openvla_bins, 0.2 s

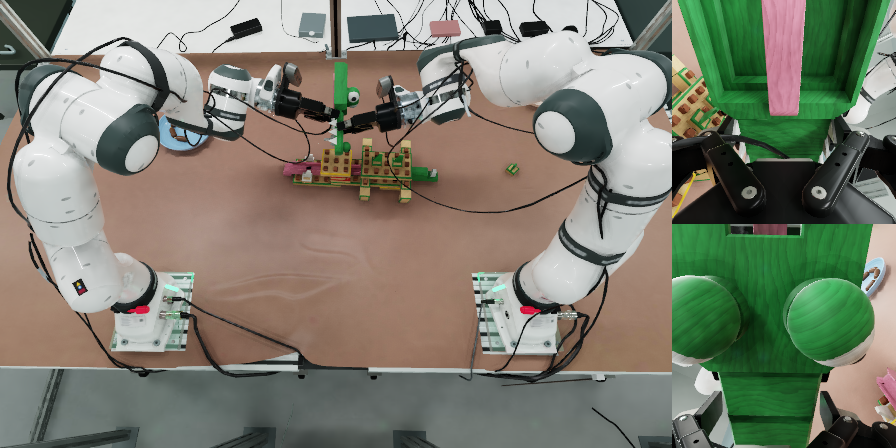R 2 -258 1031, -97 23 5, 3 -10 100, 88. L 8 -290 1028, 96 27 0, -2 9 -100, 82. Camera 1087, -2 -42 -91

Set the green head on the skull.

128 128 128 129 128 129 139 128 128 128 128 128 128 121
